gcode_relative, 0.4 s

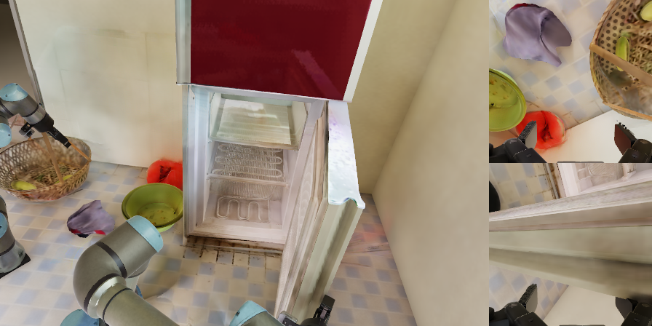R 385 -884 460, 81 12 -58, 57 8 82, 88. L 373 372 412, 44 2 -90, -2 100 1, 87. Camera -175 -951 1297, 67 45 -59, 61 -78 11

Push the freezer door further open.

T1 G91 G1 X-10.6 Y17.6 Z2.1 A0.0 B-0.1 C-1.6 S87.6
